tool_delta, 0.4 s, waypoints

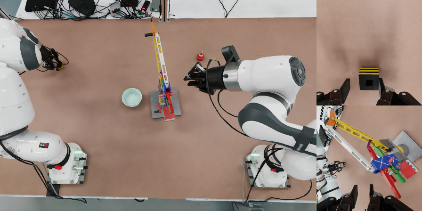R 100 631 358, -60 72 34, 56 69 -45, 26. L -679 1033 708, 26 97 -5, 9 2 100, 54. Camera 1060, -2 93 38, 100 3 0

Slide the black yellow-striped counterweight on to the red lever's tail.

R500500500500500500501 L507508509497500500460
